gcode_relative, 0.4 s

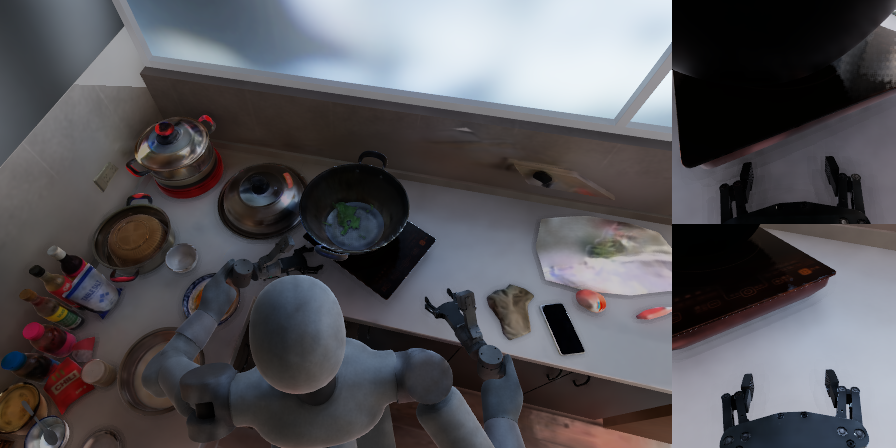R 277 -388 42, 90 23 -37, 24 -97 0, 70. L 475 -9 18, 30 -88 -36, -94 -34 5, 70. Camera -155 -46 1235, 53 -4 -85, -11 -99 -3

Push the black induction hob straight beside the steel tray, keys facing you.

T1 G91 G1 X2.4 Y4.2 Z-1.1 A0.0 B-0.1 C0.9 S70.4
T2 G91 G1 X0.5 Y0.8 Z0.8 A-0.4 B0.3 C0.4 S30.4
